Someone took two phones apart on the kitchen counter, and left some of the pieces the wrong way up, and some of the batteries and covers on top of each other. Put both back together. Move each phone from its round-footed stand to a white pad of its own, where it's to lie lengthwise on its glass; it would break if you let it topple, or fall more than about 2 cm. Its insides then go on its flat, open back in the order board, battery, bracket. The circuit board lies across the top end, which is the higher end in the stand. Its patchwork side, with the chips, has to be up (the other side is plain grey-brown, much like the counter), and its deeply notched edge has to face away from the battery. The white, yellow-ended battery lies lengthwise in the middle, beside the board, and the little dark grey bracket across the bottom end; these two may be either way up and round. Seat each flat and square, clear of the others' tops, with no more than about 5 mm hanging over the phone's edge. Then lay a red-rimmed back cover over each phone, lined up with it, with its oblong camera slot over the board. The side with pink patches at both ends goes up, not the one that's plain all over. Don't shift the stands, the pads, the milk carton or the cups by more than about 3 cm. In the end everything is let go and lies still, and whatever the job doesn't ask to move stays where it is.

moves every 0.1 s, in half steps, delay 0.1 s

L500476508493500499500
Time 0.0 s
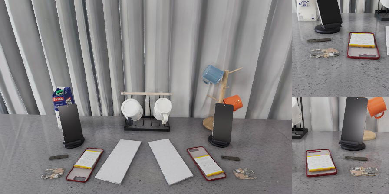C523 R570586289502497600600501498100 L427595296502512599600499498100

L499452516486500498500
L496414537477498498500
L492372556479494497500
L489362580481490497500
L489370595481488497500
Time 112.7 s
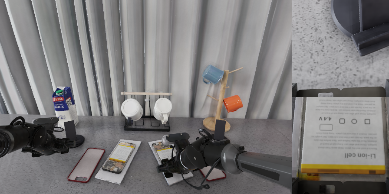C523 R524612359486580558597498526066 L418611378487579560598502518066

L497496503
hold
hold
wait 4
R501500501499500501517 L526496502500506500500
R500500500499500501517 L554492503500512500500
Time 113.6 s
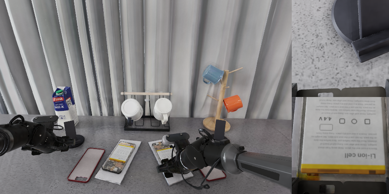C523 R524612359486580558597498526069 L418609379487578561598502518066

R500500500500500500509 L577488511500516500500
L591486516500520500500
L587488517500520500500
R501488501 L584498520499518501500
R501474501 L586504522497518500500
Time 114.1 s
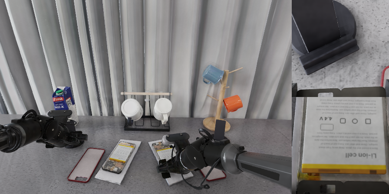C523 R524612359486580558597498526081 L431605382493576564600503507066

R501464501 L587504523497518500500
R507454504 L590504523497520500500
R513448507 L593502520497520500500
R517448511501502501500 L593500517497520500500
R532458521503504503516 L593500514497520500500
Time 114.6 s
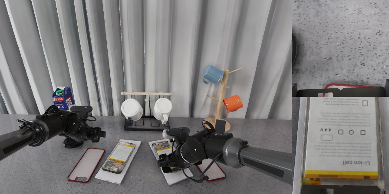C523 R525606360486581558596498526081 L449604387501577564600503494066

R545466531503504503516 L593498514499518499500
R551474536504504501508 L590498515499518499500
R560484541506504503500 L584498515499518499500
R567494545506504503500 L580498516500516500500
R573498551509504502500 L579496518500516500500
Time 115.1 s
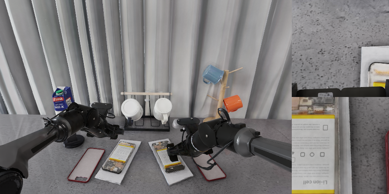C523 R534601367487579560597498523097 L466603391509577563598503482066

R548494539509504502500 L557496512500512500500
R544496535509504502500 L550502508499512499500
R541500532509504502500 L547504508499510499500
R544502535509504502500 L547504508501510499500
R537498528509502502500 L543504504501508499500
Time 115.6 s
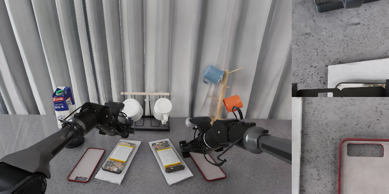C523 R546604373488577562598498521097 L476605395514578562597503474066

R525500523509502502500 L534506501501506499500
R516502518509502502500 L527506500
R513506515506502503500 L523504499501504499500
R512508511 L520502499
R512508508 L520498499503504497500
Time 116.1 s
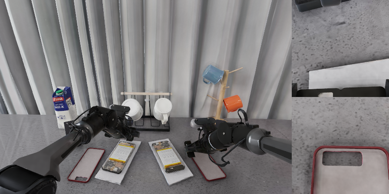C523 R550607377489576564598497521097 L480609396515578560596503472066

R507504507 L518492501504504496500
R506504505 L517492499504504496500
R504506504 L517496499506502497500
R504506504 L514498499
R504502504506504503500 L514496497
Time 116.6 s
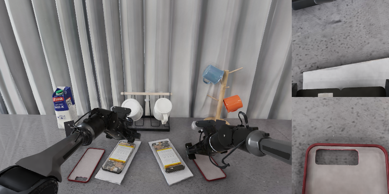C523 R551610377489576564598497521097 L481611396516578560595503470066

R503496503506504503500 L513492498
R503494503 L511488497
R502490504 L510486498
R500488503 L510488498
R500488503 L510488498
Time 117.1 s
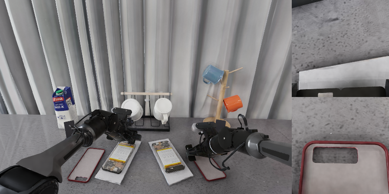C523 R552611377489575565598497520097 L482612396517578560595503470066

R500490503 L510488498
R501490501 L504488498
R501492501 L500488500
R500494500 L500490500
R500496500 L499492501
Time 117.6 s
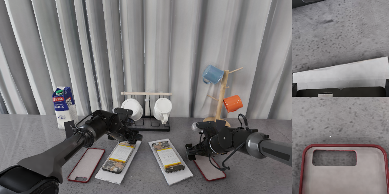C523 R552610378489574566598497520097 L483612396517578561595502470066

L499496501
hold
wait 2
R504508496499498499495 L500508500
R507516490499496499495 L499516501
R507524493 L499528501
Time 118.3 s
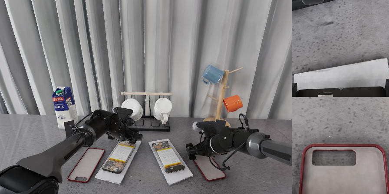C523 R552610377489574566598498519094 L483612396517577561595502470066

R503528497 L500538500
R500530500 L500534500
R499534501 L500526500
R499530501 L500518500
R499522499 L500514500
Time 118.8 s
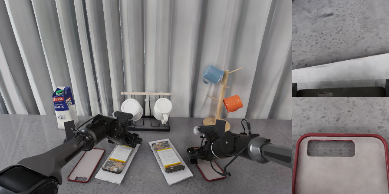C523 R553614377488574567598498520093 L483616396518577562595502470066

R499514499 L500510500
R499514499 L500510500
R499514499 L500510500
R499514499 L501510499
R499512499497498500477 L500510500
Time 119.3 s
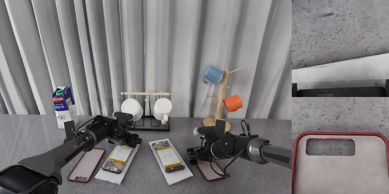C523 R553615377488573567598498520093 L483616396518577562595502470066

R499512499497498500477 L500510500
R500512497497498500489 L500508500
R500510497496500499495 L500508500
R500510497496500499495 L500504500
R500510497497500500495
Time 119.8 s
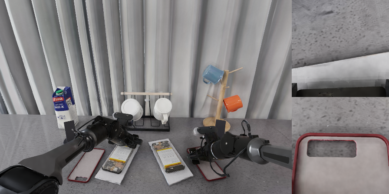C523 R553615377487573567598498521075 L483617396517577561595502470066

R498488496497500500505
R498470496
R498468496
R498458496
R499450499
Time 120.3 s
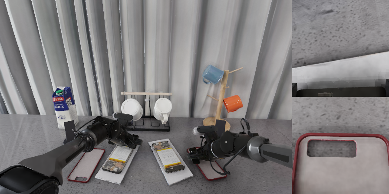C523 R553614377488575565598498521075 L483618396517577561595502470066

R499444499
R499438504507500501500
R499436507510500501500
R499442507510500501500
R500444506510502501500
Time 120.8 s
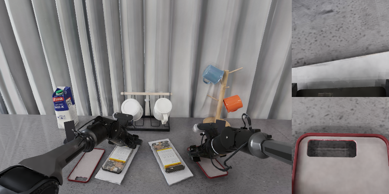C523 R552611376487577563598499521075 L483618396517577561595502470066

R500444506510502501500
R500442506510502501500
R499444507510500501500
R499450507510500501500
R499456507508500500500
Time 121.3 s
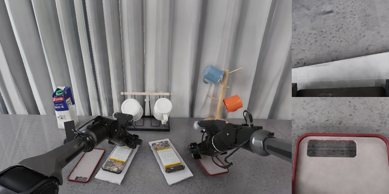C523 R553608376488577563598499521075 L483617396517577561595502470066

R500458506510500501500
R500458506510500501500
R500458506510502501500
R500466506507502501500
R500478506
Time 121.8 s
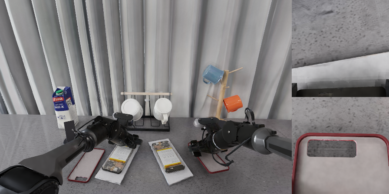C523 R553605376488575564598498521075 L483617396517577561595502470066

R500490503
hold
hold
hold
R489494498496502510500 L500500500500500500517
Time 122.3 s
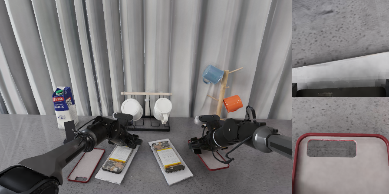C523 R553603376488575565598498520075 L483617396517577561595502470066

R479488494494506519500 L500500500500500500517
R461482489489510530500 L500500500500500500510
R448476485485512540500
R437470483482512546500 L499482499
R430468479482510549500 L499462499
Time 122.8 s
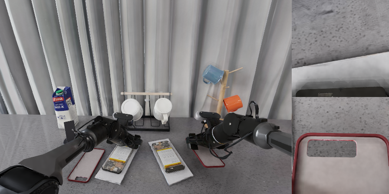C523 R549600376480576562598514514075 L483617396517577561595502470082

R428466478481510550500 L494444497498498496500
R425468478481508550500 L488432495498496493500
R425468478481510550500 L474436490495490485518
R427468476481510550500 L461440489492484476518
R427466476480508552500 L446444488492476468509
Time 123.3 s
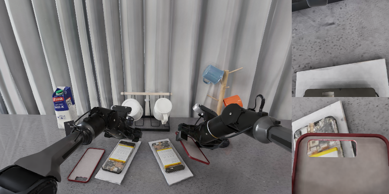C523 R538593373462573556590545502075 L482608395519578560596498472094

R425464475480508552500 L436452484490472461500
R422462475478508553500 L435462479490470458500
R421462474478508553500 L441464478491470457500
R421462474478506553500 L458462475492470455500
R422462472478506553500 L472462469492472452500
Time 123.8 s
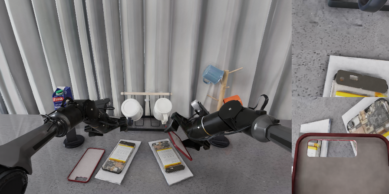C523 R527586370445565553571570488075 L470599392525577559596474493099

R424466471475506553500 L490462464492476449500
R425466469475506553500 L502462459492478449500
R424466471477506555500 L511462456492480449500
R424462471477506555500 L514464456491480448500
R424462474478506556500 L514466456491478448500
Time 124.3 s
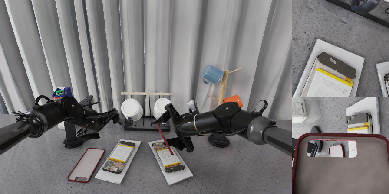C523 R515579367431551551545586474075 L468590383538570560584447509099

R427460473477506555500 L512468457489478447500
R434464475477506552500 L512468457488478448500
R439466474478506550500 L515470457486480447500
R452474478482502540500 L515472457486480447500
R464480480486500530500 L515474457486480447500
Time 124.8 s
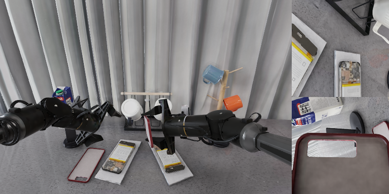C523 R505574364423535553514591461075 L471580373550559563561424523099

R475488483492496520500 L525476452485482445500
R479492481494492516500 L537476447485484445500
R481494482495490512500 L550480443484490450500
R481494482496490510500 L563484441482496451500
R479494481496490510500 L559490448483498460500
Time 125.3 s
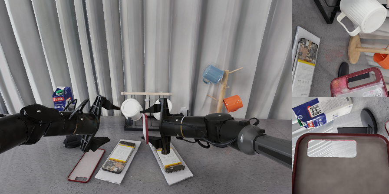C523 R504573364423532555506590457075 L476571363559544567532410531099

R479494481496490510500 L555498452481500461500
R482498481496490507500 L551504457481500464500
R487500485499490504500 L548508460480500468500
R493500490499494501500 L538514470483502477500
R496502496 L539520481484504479500
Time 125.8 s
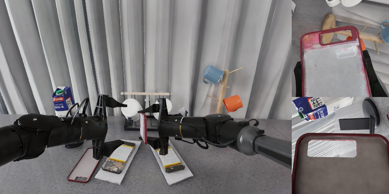C523 R502572363420529552504590456075 L485565353566534567511407536099

L539524490484504482500
L539528493484504485500
L537530496484506488500
L531534496487506491500
L531536501486506492500
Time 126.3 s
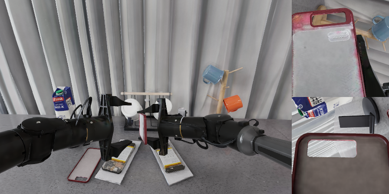C523 R501572362420529552505590456075 L489563351567530568502408538099

L531540507486506495500
L532544510487508496500
L532540510487508496500
L527534506488508495500
L524530503490508496500
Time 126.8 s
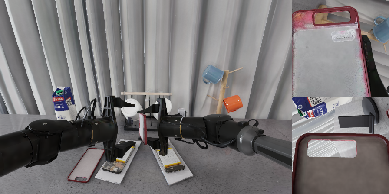C523 R501572362420529552504590456075 L491565352567530568501408539099

L521528500490508496500
L521530500490508496500
L521530500490508496500
L523530499490510496500
L518524498491508498500
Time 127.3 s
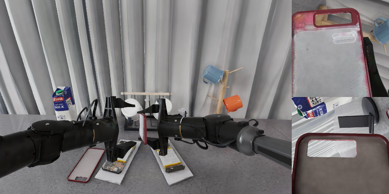C523 R501572362420529552504590456075 L492566353567530568500409541099

L514514497494506497500
L510504495
L506500497
L503498497
hold
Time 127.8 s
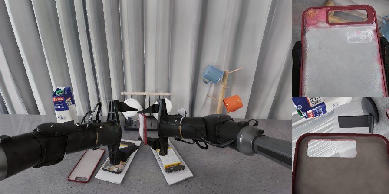C523 R501572362420530552505590456075 L494569353569532565501410543099

hold
hold
L507502510
L513502515
L515504516497500500500
L513506515
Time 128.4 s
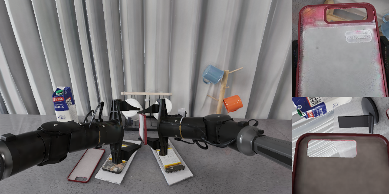C523 R501572362420530552505590456075 L495569354570531564501410543099

L511506515
L509506514
L508504515
L503502511
L500502511
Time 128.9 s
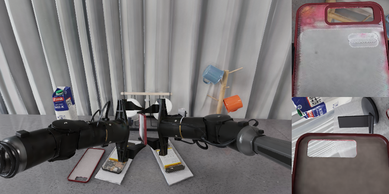C523 R501572362420530552505590456075 L499570357571532563500411545099

L499500510500498500500
L498500509
L496498504
L494498503
L494496503
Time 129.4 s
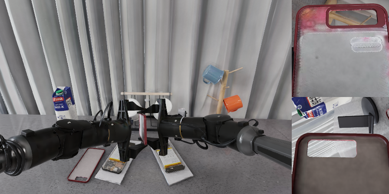C523 R501572362420530552505590456075 L499571358571532563500411546099

L494496503
L494496503
L496496502
L496498502
L496498502
L496498502
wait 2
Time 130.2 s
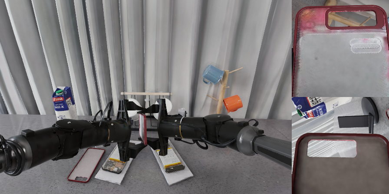C523 R501572362420530552505590456075 L499571358570532563500411546099

L500498500501500501471
L500498500501500501471
L500498500501500501484
L499500499500500500495
L499498499500500500495
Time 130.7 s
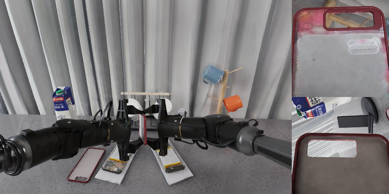C523 R501572362420530551505590456075 L499571358570532564500411545076

L500498500500500500495
L501500499500500500505
hold
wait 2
R500498500501500501525
R500498500501500501525
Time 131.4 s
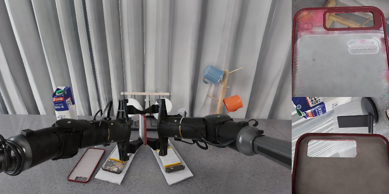C523 R501572362420530551505590456080 L499571358570533564500411545076

R500498500501500501514
hold
hold
hold
hold
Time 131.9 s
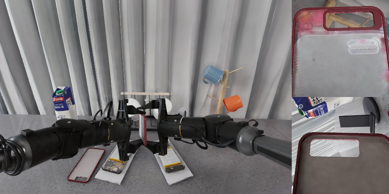C523 R501572362419529552504590456099 L499571358570533564500411545076

R515500492 L497500492500502503500
R528496487 L492500485
R548492489499504499500 L493510478501506514500
R562486494500506500500 L496522475501508523500
R567490504501510499500 L500534473503510532500
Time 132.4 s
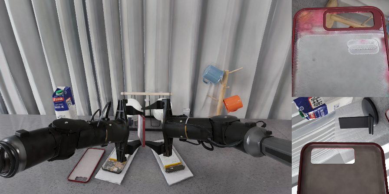C523 R506571361420529553503590456099 L498571356569535563505410543076

R567496510499510499500 L506542473505512539500
R551500512500508497500 L505546477506512544500
R539502511499506499500 L498544485508510545500
R520504505 L497540486510508545500
R510504501 L500534489512508543500
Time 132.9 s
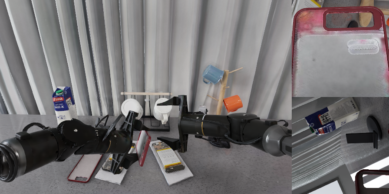C523 R517570364424529558500590456099 L499580349564553556536415539076

R504506498 L500530492515508543500
R503504497 L500528494516508545500
R503504497 L499528499517508543500
R503504497 L499526501520508543500
R501504499 L502530504520510543500
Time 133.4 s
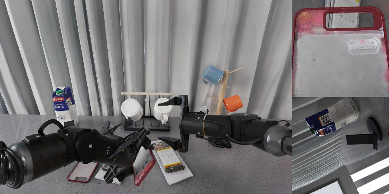C523 R518570364424529558500590456099 L499588342549569552565431531076

L504534504519510544500
L506538503518512546500
L507538501518514546500
L507536501519514544500
L507536501520514546500
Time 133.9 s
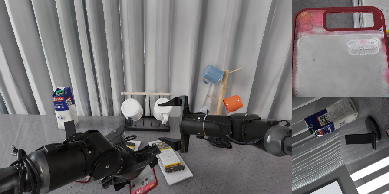C523 R518570363424529558501590456099 L499596338530579553586454519076

L507536501519514547500
L506540500518514549500
L503540500518516549500
L503540500518516549500
L503542503519514544500
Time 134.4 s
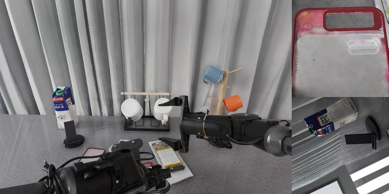C523 R518570363424529558501590456099 L499604334511582556598481507076

L502546504517512540500
L498550509517508529500
L493552510512506522500
L492548512511504515500
L496534513509506511500
